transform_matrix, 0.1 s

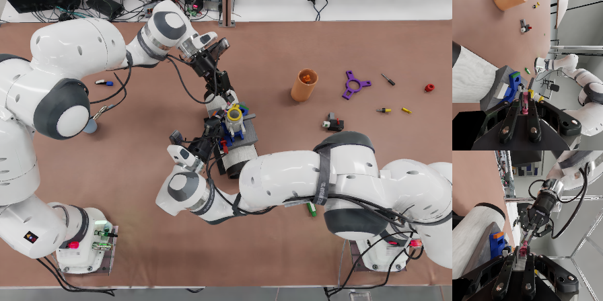R 338 30 243, 88 -47 0, 0 0 100, 19. L 397 4 249, -64 -60 -48, -23 -44 87, 11. Camera -87 14 1038, 35 0 -94, -1 -100 0
right matrix: 0.471 0.004 0.882 0.338 0.882 -0.003 -0.471 0.030 0.001 1.000 -0.005 0.243; gripper: 0.019
left matrix: 0.731 -0.231 -0.641 0.397 -0.666 -0.443 -0.600 0.004 -0.145 0.866 -0.478 0.249; gripper: 0.011

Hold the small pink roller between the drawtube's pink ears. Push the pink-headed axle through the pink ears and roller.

right matrix: 0.473 0.004 0.881 0.337 0.881 -0.006 -0.473 0.030 0.003 1.000 -0.007 0.242; gripper: 0.000
left matrix: 0.734 -0.238 -0.635 0.392 -0.665 -0.442 -0.603 0.006 -0.137 0.865 -0.483 0.246; gripper: 0.000
